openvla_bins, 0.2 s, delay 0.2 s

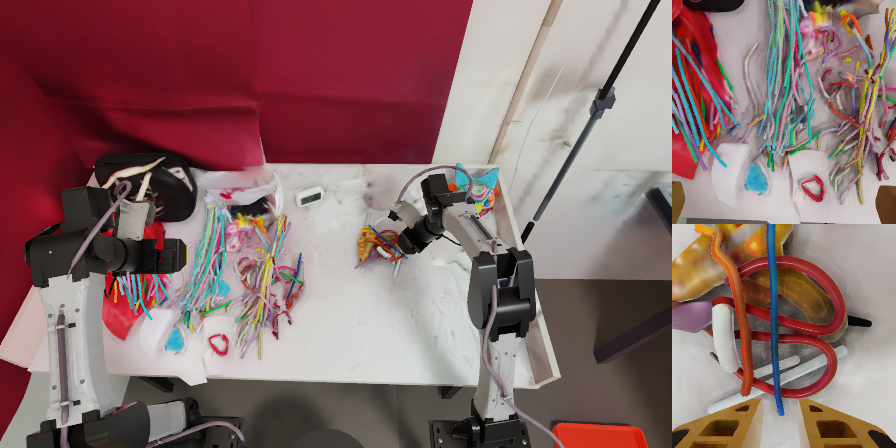R 185 52 1069, -36 38 85, 68 -52 51, 16. L -357 61 782, 4 9 100, 100 -2 -4, 94. Camera 981, -2 -56 -83

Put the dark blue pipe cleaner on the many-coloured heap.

121 131 139 128 126 126 44 128 128 128 128 128 128 255
